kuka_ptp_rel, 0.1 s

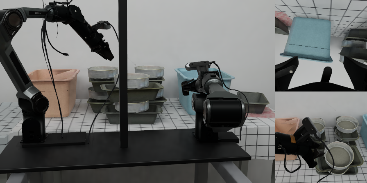R joints -6 -1 -1 0 24 -8, 176 -315 156, 94 -10 -34, 6 99 -13, 100. L joints -46 65 -62 -18 50 27, 206 51 283, 32 -60 -73, 90 44 2, 36. Camera -1043 -22 414, 98 -3 -22, -3 -100 0

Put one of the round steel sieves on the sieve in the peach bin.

L: PTP_REL {A1 -2.80, A2 2.60, A3 -0.65, A4 -0.10, A5 -1.19, A6 0.45}
L: GRIP(35.9)
